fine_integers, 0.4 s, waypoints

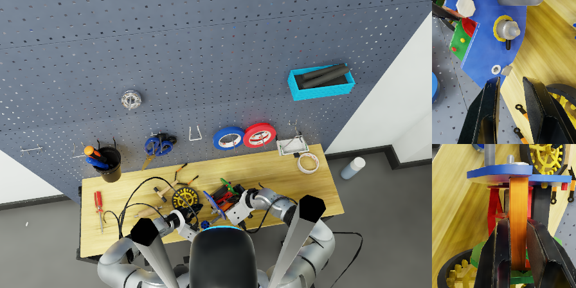R 274 -51 107, 16 58 -80, 68 52 51, 13. L 265 55 86, 47 -72 -51, -33 39 -86, 20. Camera 6 17 1128, 43 -3 -90, -4 -100 1
27356,-5106,10671,-11490,-26612,-9603,1292,26497,5508,8597,-8012,24026,-14014,1973

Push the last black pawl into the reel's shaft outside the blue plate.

27251,-5168,10594,-11504,-26595,-9696,0,26497,5513,8599,-8012,24026,-14018,2027
